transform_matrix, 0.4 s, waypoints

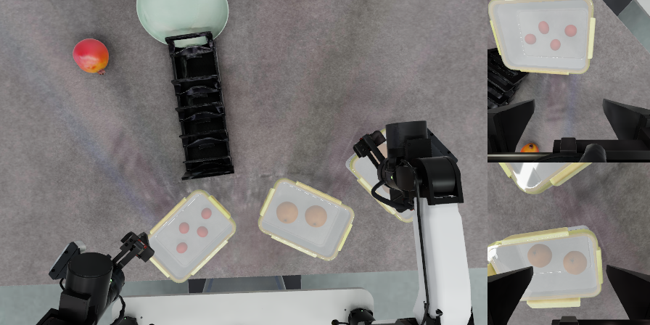R 390 -304 129, -2 -13 -99, 84 54 -9, 92. L 248 223 176, 23 -7 -97, -65 73 -21, 92. Camera 447 -16 856, -4 0 -100, -3 -100 0
right matrix: -0.546 0.837 -0.023 0.390 0.832 0.539 -0.129 -0.304 -0.096 -0.090 -0.991 0.129; gripper: 0.092
left matrix: -0.725 -0.649 0.232 0.248 -0.677 0.732 -0.068 0.223 -0.125 -0.207 -0.970 0.176; gripper: 0.092

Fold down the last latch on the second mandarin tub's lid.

right matrix: -0.950 0.311 -0.010 0.387 0.311 0.950 -0.037 -0.329 -0.002 -0.039 -0.999 0.147
left matrix: -0.725 -0.649 0.230 0.248 -0.677 0.733 -0.067 0.223 -0.125 -0.205 -0.971 0.176
